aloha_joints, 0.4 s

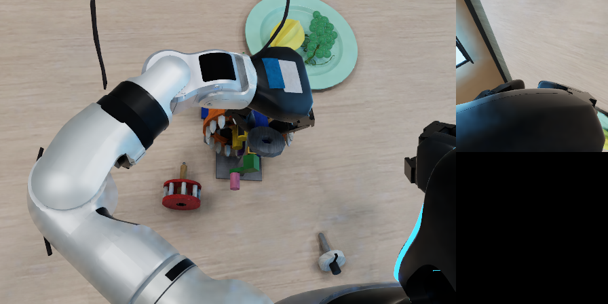R joints -79 -109 82 -33 -79 -18 -8, 259 -246 182, 47 -62 -63, 5 73 -68, 17, tips -33 73 132, -33 96 124, -59 42 53. L joints -83 61 -55 3 17 -40 -15, 278 50 222, -9 1 -100, -7 -100 0, 17, tips 24 72 117, 24 97 119, 54 44 49. Camera 6 210 728, 41 -20 -89, -6 -98 19
[-1.448, 1.062, -0.964, 0.046, 0.304, -0.695, -0.264, 0.18, 0.024, 0.072, 0.117, 0.024, 0.097, 0.119, 0.054, 0.044, 0.049, -1.374, -1.900, 1.429, -0.577, -1.386, -0.319, -0.136, 0.18, -0.033, 0.073, 0.132, -0.033, 0.096, 0.124, -0.059, 0.042, 0.053]

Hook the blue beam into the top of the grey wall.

[-1.521, 0.964, -0.979, 0.187, 0.295, -0.722, -0.282, 0.00, 0.024, 0.071, 0.117, 0.024, 0.097, 0.120, 0.054, 0.044, 0.049, -1.374, -1.900, 1.429, -0.577, -1.386, -0.319, -0.136, 0.25, -0.033, 0.074, 0.132, -0.033, 0.095, 0.124, -0.059, 0.042, 0.053]
